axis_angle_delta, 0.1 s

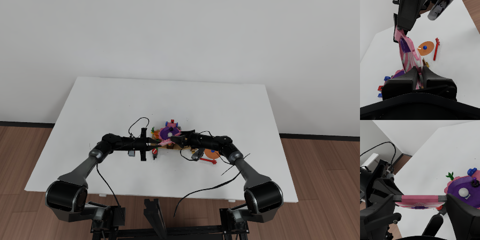R 302 -30 260, 37 87 -34, 65 -50 -58, 76. L 273 62 234, 25 -85 -47, -91 -3 -42, 7. Camera -156 -22 1053, 57 -2 -82, 1 -100 3

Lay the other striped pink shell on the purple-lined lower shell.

right position: 0.0 -0.1 0.0; rotation: 0.97 0.22 -0.06 0.5; gripper: 8.9
left position: 0.1 0.1 -0.1; rotation: 0.82 -0.21 0.52 0.6; gripper: 0.0
